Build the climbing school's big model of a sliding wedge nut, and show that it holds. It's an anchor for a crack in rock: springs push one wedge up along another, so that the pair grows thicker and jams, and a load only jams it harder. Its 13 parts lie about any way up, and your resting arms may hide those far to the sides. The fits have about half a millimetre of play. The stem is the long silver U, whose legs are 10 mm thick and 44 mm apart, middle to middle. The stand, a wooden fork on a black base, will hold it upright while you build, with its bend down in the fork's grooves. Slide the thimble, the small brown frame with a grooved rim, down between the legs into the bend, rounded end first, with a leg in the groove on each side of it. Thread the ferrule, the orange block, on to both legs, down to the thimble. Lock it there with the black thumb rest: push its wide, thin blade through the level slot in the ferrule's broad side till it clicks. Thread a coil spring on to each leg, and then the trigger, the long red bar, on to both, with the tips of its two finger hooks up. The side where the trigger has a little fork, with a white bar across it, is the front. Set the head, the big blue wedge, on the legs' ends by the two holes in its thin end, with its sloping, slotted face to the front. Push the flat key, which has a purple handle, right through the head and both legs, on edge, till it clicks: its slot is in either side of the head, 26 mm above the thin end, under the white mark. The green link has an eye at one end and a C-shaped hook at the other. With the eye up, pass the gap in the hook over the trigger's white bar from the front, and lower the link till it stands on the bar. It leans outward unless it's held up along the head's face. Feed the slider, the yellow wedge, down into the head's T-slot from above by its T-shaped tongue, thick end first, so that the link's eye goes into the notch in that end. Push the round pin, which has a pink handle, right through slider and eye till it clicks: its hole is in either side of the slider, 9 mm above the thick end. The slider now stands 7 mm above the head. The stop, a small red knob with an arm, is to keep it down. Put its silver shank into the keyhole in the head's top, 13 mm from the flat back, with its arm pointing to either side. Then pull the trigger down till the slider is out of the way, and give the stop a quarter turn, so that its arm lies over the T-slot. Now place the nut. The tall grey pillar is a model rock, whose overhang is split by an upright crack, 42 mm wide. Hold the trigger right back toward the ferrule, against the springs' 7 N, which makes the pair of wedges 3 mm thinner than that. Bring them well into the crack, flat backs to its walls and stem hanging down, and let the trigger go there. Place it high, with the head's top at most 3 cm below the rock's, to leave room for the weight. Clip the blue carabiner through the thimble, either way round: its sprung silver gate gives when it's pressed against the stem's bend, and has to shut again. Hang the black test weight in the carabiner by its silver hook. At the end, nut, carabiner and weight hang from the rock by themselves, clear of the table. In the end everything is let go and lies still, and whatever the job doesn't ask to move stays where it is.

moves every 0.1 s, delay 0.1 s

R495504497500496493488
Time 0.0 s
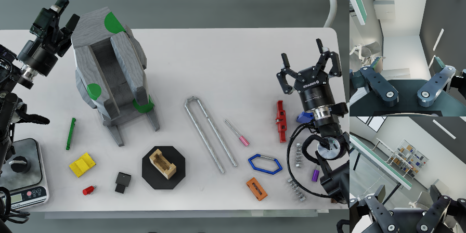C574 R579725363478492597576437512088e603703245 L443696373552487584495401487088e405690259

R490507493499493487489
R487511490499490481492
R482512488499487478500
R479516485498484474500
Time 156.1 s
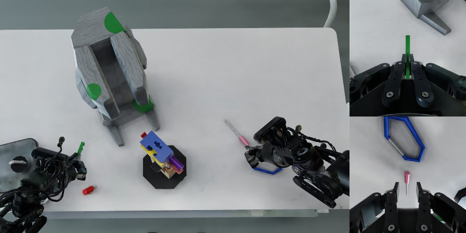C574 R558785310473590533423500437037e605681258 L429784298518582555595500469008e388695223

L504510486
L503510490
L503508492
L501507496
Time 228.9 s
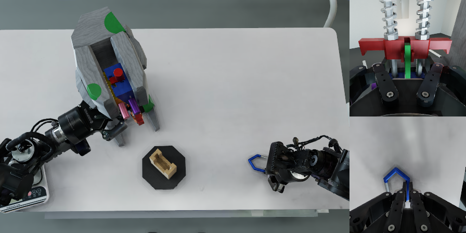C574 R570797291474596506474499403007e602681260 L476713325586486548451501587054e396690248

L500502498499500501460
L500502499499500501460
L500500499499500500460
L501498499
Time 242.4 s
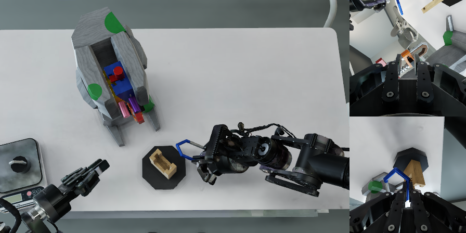C574 R507757294443582510470491405007e591669269 L458736286569532565448584514026e381669222

R440483495499501508494 L508512491488497496500e500507495
R445486494499501507494e468506511 L514511505495499498500e501519500
R451488492499500506494e471505508 L511505507
R456489492500500506494 L505502502
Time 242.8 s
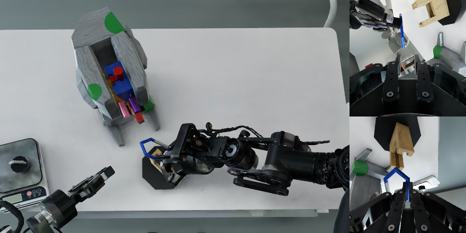C574 R485751292435575510469487406007e580672273 L461741285568537563451587503026e381671221

R463491492499501506494
R468493491498501505494
R482496495
R493498497
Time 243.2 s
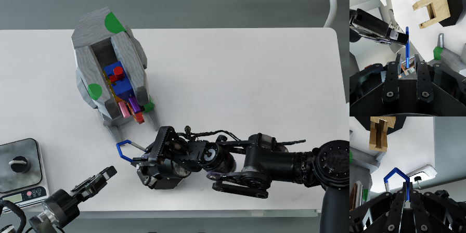C574 R473748290430571510469483406007e574675275 L462741285568536563451587503026e382672221

hold
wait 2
L504502504
L508504509499500500500
L510505511498499500500
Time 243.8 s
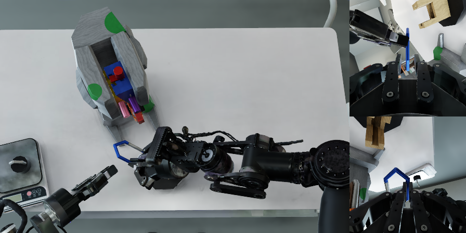C574 R473748290430571511469483406007e573675275 L463742287568538563451587501026e382675223

L510504511
L511504510
L510504510
L508503508
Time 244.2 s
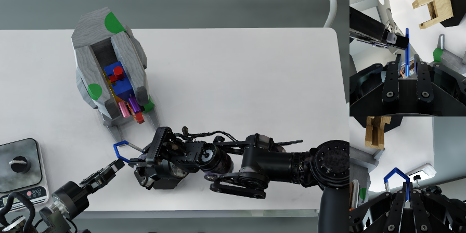C574 R473748290430571510469483406007e573675275 L467744290567538563450587500026e383679225

L506502506
L504502504500500499475
L503501502500500499475
L501500501500500500486
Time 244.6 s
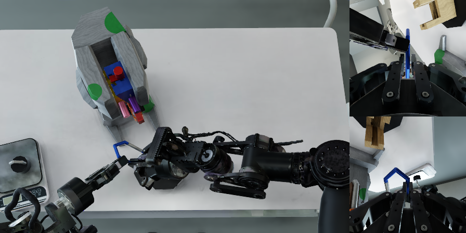C574 R473748290431571511469483406007e573675275 L468745292568538563451587500007e384681226

L500499501500501500494
L500499501500501500494
L500499501501500500494
hold
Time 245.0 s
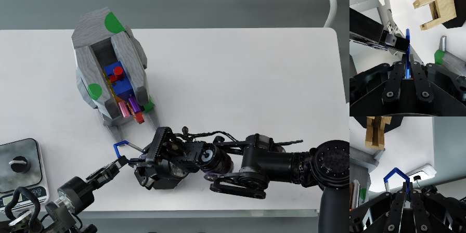C574 R473748290431571511469484406007e573675275 L469745292568538563451587500007e384681226

hold
hold
hold
R500500499500499500514
R500500499500499500514
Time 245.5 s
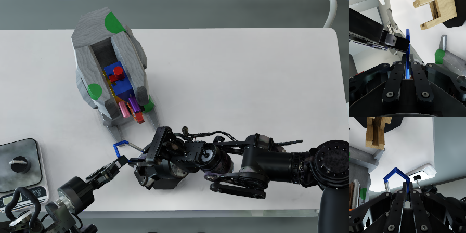C574 R473748290430571510469483406009e573675275 L468745292568538563451587501007e384681226

R500501500500500500511
R501501502
R501501502
hold
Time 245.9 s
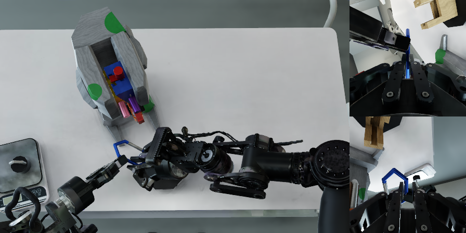C574 R472748290430571510469483406020e574675275 L469744292568537563451587501007e384681226

hold
R510491500 L488505503501498505494
R518482498 L475510506503497510494
R529476501502500500500 L461513509505495515494
R536475504502500499500 L452515511506494519494
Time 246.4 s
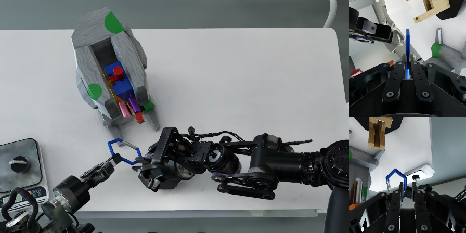C574 R479742289430571510470484406020e580671273 L460747295561542568441581503007e383679225

R548485511504501497500 L443514512508493522494
R556494517505502497500 L437512512509492524494
R564500517505503496520 L433509510509492524494
R565499516505503496520 L432505509509492524494
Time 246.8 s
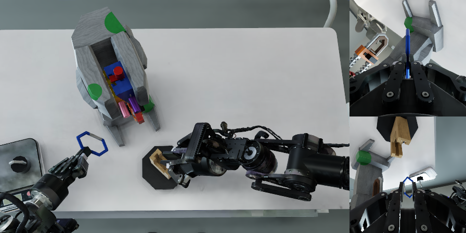C574 R500739293434573515468490406027e596663267 L437751301539547579418558506007e382674223

R565497513505503497513 L430501506508492525494
R565496512505504497500 L431498502508492525494
R566495510506505497500e533480463 L431496497507493524494
R565494509506505498500e529481461 L432497492506493523494
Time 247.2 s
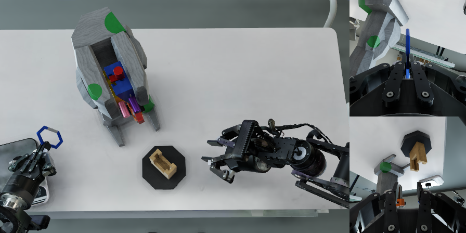C574 R526738297438575523464499407039e610657253 L410750303514545588403526502007e381669221

R565493508506506498500 L435500485503492520494
R565493509507506497500 L440504479499491516494
R566493508508506497500 L450510474496492511494
R567494509508507496500 L458513472495492508494e500498490
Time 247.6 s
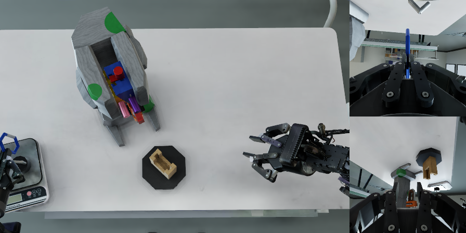C574 R552735299442574534459509409039e619652238 L386751296494545589400503491007e381666219

R566496509507508495500 L473520474494493503494e500505490
R564496509508507495500 L483527475493493500494
R559497507507507495500 L499527486495496499494
R555498506506507494500 L508522497
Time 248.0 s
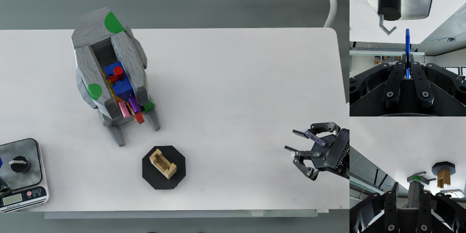C574 R577734302451573547452522415039e623650225 L379760288485551585402500483007e381669216

R548498505505505494500 L508513500
R544498504505505495500 L502505500
R537499504504504496500
R533499503503504496500 Le500502494
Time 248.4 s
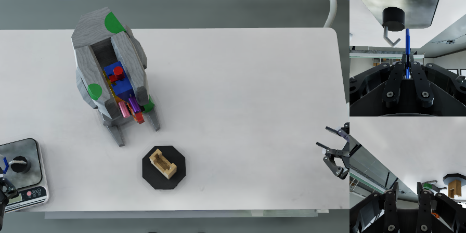C574 R594733304459573555448531420039e624649219 L381763288485551585402500483007e381672216

R519499501501502497500 Le500502494
R507500500 L499502498
hold
L499498502
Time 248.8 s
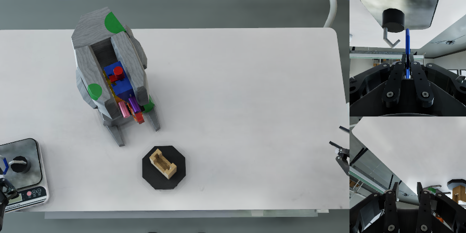C574 R599733304462574556448533421039e624649218 L381763288485551585402500483008e381673215

hold
hold
hold
hold
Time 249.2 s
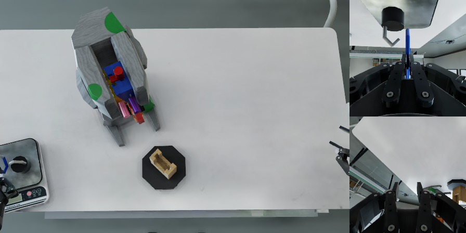C574 R599733304462574556448533421039e624649218 L381763288485551585402500482008e381673215

hold
L505499501501501501494
L511499502502501502494
L515500502
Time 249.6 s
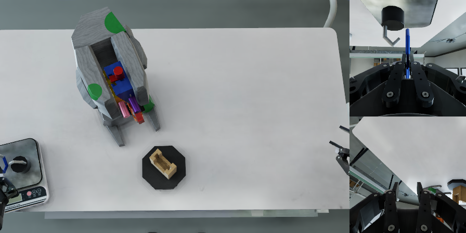C574 R599733304462574556448533421039e624649218 L382762288484550585401498483008e381673215

L515501502
L514499503
L514498503
L510493502e500498494
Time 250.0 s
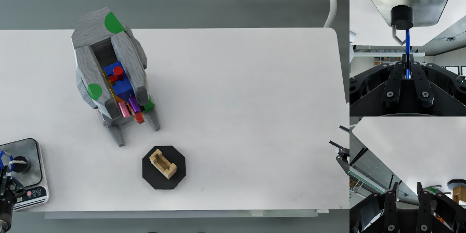C574 R599733304462574556448533421039e624649218 L388762289484549586401498483008e381674214

L506489501e499493493
L501488498
L500489498
L500486500
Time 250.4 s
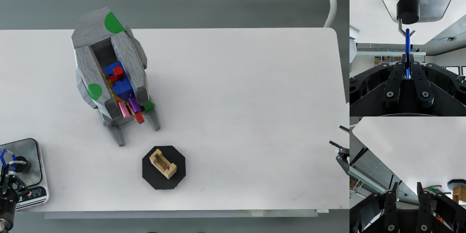C574 R599733304462574556448533421039e624649218 L389758289485550585401499483008e381671213

L500483501
L500481503
L499481503
L499487503
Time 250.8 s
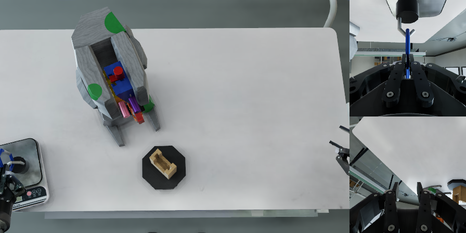C574 R599733304462574556448533421039e624649218 L389752289485550585401499483008e381666214

L500493502
L501497502
L501497502
L500497502
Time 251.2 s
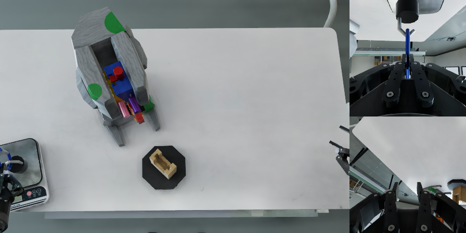C574 R599733304462574556448533421039e624649218 L389751289485550585401498483008e381664214

L500497503
L500498502
L500499502
L500499501
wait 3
L507499502500504500494
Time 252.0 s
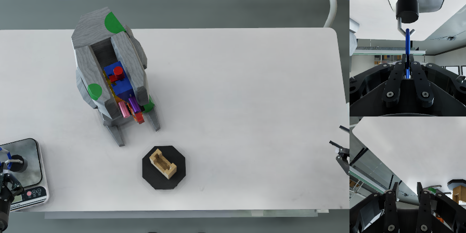C574 R599733304462574556448533421039e624649218 L389751289485550585401499483008e381664214

L515499504500508500494
L523500506500513500494
L528501507500515500494
L535502509500518500494
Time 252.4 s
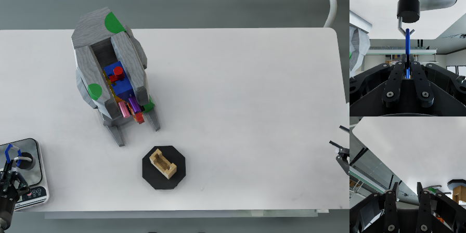C574 R599733304462574556448533421039e624649218 L398750292499549587400499500008e381665215

L542503511500521500494
L547503514500523500494
L548502516501524499494
L549502518501524499494
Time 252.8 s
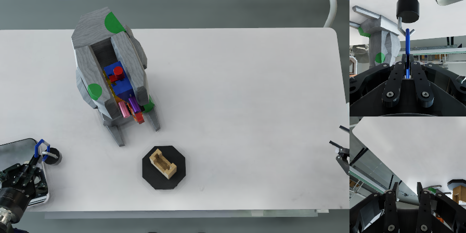C574 R599733304462574556448533421039e624649218 L417752296528549582405499533008e381668216

L549503519501523499494
L550502521501523499494
L549502522501524499494
L546501523502523498494
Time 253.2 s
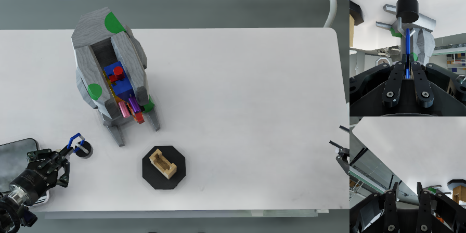C574 R599733304462574556448533421039e624649218 L436754302555550567422500563008e382676222

L543501523502521498494
L539501521501519499494
L535501519501517499494
L530500518501514499494
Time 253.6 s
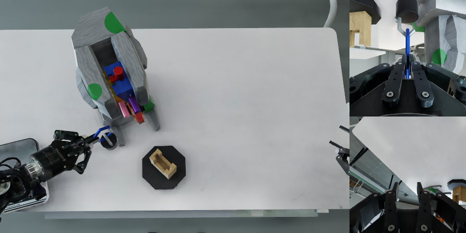C574 R599733304462574556448533421039e624649218 L451755310572548550443499582008e386685232

L527501516500511499494
L524500513500506499494
L522500511
L513500505
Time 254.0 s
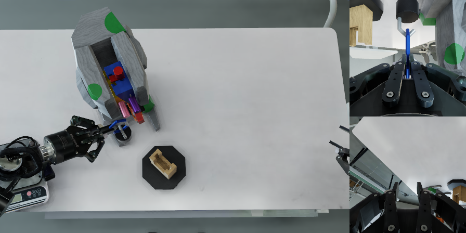C574 R599733304462574556448533421039e624649218 L460755315576548543451499587008e391690239

L506501501
L502501499
L502501499
L502501499
L502501499
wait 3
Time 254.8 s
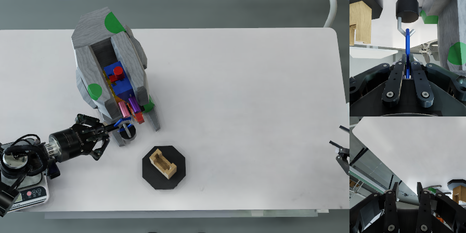C574 R599733304462574556448533421039e624649218 L461755315577548543451499587008e392691240

hold
L502499502
L504499504499499500494
L503499504
L504499503
L505500503
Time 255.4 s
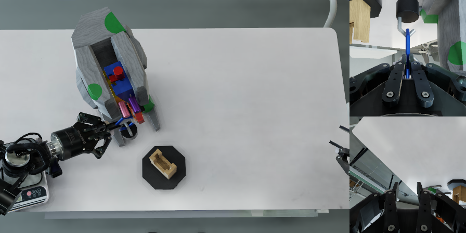C574 R599733304462574556448533421039e624649218 L462755317576548543451500587008e392691241

L505500503
L505500503e501495507
L505500504e502495508
L504498504
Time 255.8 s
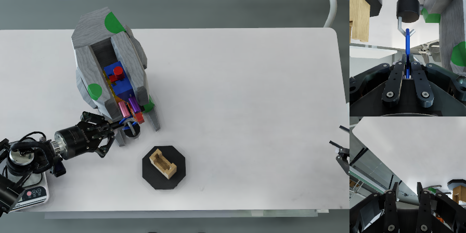C574 R599733304462574556448533421039e624649218 L465756317576548543451501587008e393691243

L504498505
L505499504
L505499504
L505500504
